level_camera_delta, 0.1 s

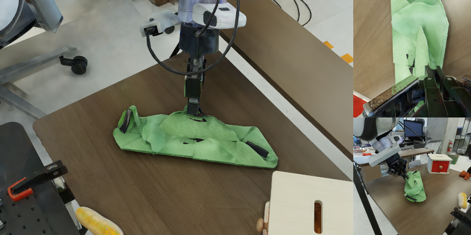R 32 762 628, -7 86 -51, 10 52 85, 9. Camera 809, 0 78 62, 100 0 0

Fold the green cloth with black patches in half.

R509501508503503499491
